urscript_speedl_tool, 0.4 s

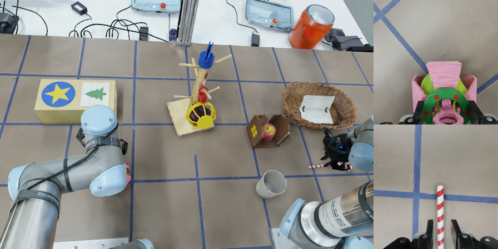R 686 904 406, 0 100 0, -14 0 99, 25. L -124 843 310, 1 100 -1, 54 0 84, 56. Camera 954, 12 86 50, 99 -14 0

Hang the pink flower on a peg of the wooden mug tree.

speedl(in_tool([0.000, 0.000, 0.000, 0.00, 0.00, 0.00]), a=5) # right
rq_move(180) # right
speedl(in_tool([0.001, 0.000, -0.014, 0.00, 0.00, 0.00]), a=5) # left
rq_move(62) # left
